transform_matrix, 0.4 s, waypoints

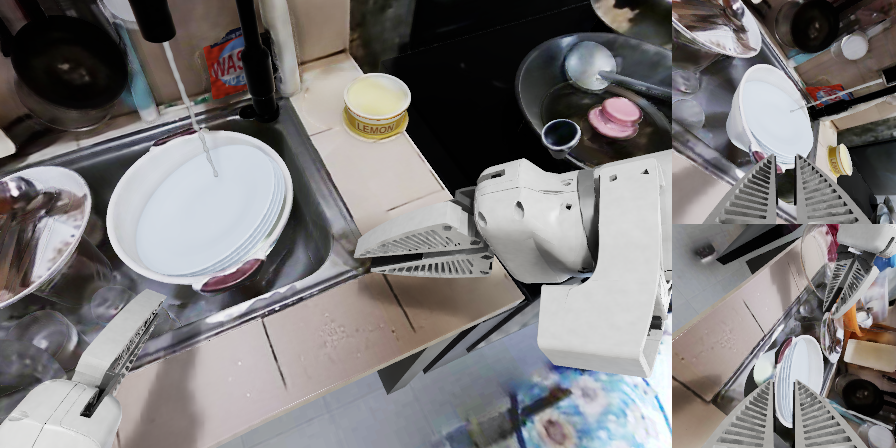R 590 -18 165, 43 64 -63, 36 52 78, 20. L 620 210 137, 79 -32 -53, 28 -57 77, 20. Base. Camera 447 72 497, 49 -17 -86, -34 -94 -1
right matrix: -0.825 0.364 0.433 0.590 0.566 0.517 0.643 -0.018 0.010 0.775 -0.632 0.165; gripper: 0.020
left matrix: 0.545 0.283 0.789 0.620 0.757 -0.571 -0.318 0.210 0.361 0.770 -0.526 0.137; gripper: 0.020
base: 0.000 0.000 0.000

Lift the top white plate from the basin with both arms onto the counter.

right matrix: -0.824 0.366 0.432 0.589 0.566 0.515 0.644 -0.018 0.013 0.775 -0.631 0.165
left matrix: 0.545 0.284 0.789 0.620 0.757 -0.571 -0.317 0.210 0.360 0.770 -0.526 0.136; gripper: 0.019
base: 0.020 0.001 0.000
